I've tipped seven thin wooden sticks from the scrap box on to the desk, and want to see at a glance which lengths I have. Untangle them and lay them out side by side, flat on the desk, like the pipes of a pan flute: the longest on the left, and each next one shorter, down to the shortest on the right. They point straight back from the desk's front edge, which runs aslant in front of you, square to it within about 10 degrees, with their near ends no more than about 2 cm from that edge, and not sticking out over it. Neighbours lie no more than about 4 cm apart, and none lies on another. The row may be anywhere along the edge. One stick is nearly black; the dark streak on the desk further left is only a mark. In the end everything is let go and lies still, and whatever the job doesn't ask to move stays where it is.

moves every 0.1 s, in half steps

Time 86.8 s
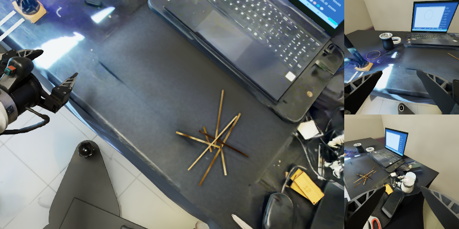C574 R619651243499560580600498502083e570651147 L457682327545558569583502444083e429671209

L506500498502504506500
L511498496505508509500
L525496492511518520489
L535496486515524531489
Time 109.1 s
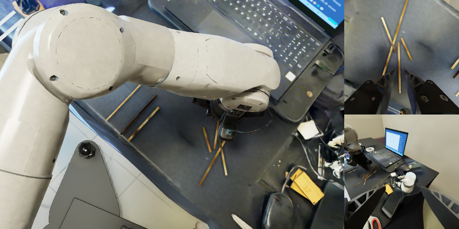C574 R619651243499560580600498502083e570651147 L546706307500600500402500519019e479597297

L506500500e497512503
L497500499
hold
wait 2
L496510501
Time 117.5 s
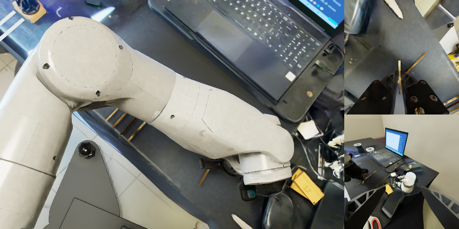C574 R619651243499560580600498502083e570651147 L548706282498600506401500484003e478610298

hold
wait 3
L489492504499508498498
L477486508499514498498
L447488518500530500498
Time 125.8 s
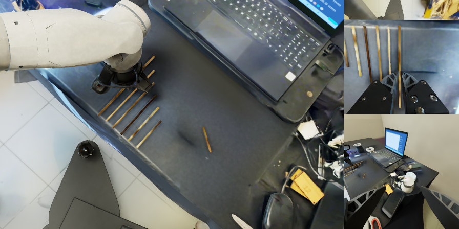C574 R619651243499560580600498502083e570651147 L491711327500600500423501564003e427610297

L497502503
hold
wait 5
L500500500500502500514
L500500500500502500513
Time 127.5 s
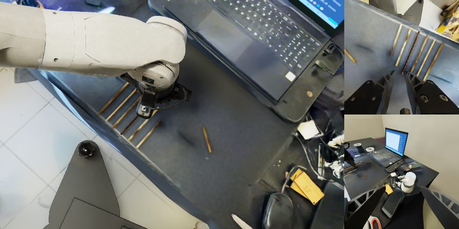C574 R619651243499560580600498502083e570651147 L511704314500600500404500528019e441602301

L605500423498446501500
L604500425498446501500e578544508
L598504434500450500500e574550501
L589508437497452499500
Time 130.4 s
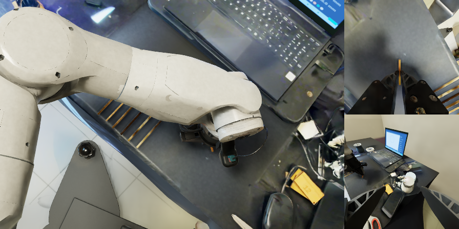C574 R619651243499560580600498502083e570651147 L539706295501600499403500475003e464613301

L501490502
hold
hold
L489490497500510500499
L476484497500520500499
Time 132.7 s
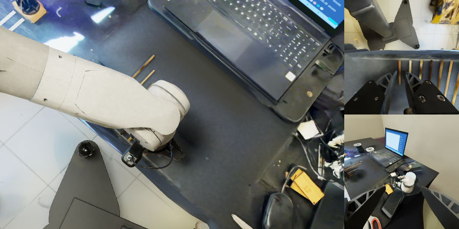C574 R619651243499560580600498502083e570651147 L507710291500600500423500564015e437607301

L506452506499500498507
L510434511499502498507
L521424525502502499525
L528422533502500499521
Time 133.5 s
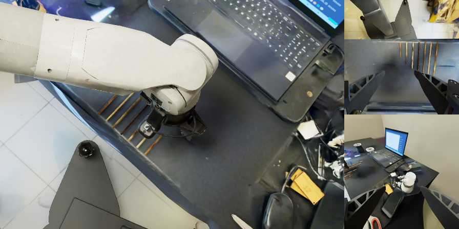C574 R619651243499560580600498502083e570651147 L515688301500600500424500565076e439598300

L511488513500500500511
L507494508
L503496503
L503496501
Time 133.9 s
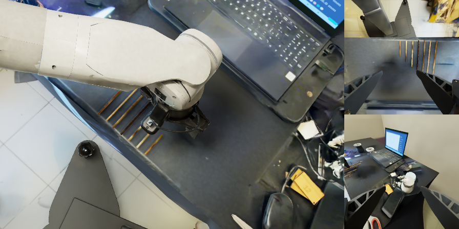C574 R619651243499560580600498502083e570651147 L516687302500600500424500565082e440597300

hold
L503498501
hold
hold
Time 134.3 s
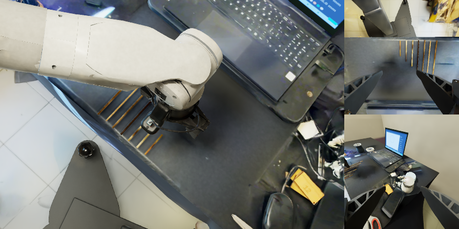C574 R619651243499560580600498502083e570651147 L516687302500600500424500565082e440597300

hold
hold
hold
hold
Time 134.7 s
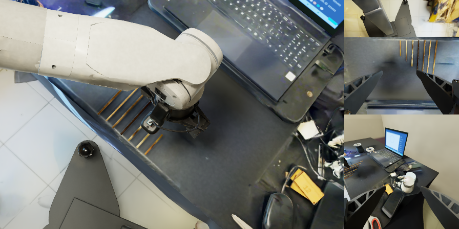C574 R619651243499560580600498502083e570651147 L516687302500600500424500565082e440597300

hold
hold
hold
hold
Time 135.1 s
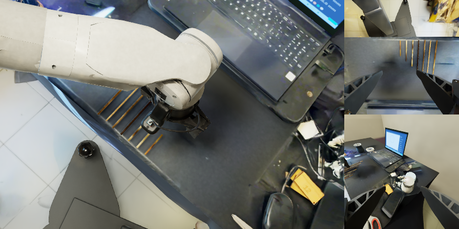C574 R619651243499560580600498502083e570651147 L516687302500600500424500565082e440597300

done
